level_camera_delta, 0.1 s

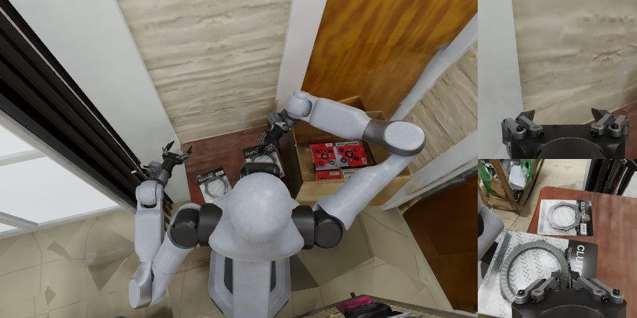R 73 989 528, -46 86 -23, -43 0 90, 13. L -278 1010 597, 29 29 91, 96 -3 -29, 90. Camera 1165, -2 89 45, 100 2 0

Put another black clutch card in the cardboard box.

R534491508500504500487
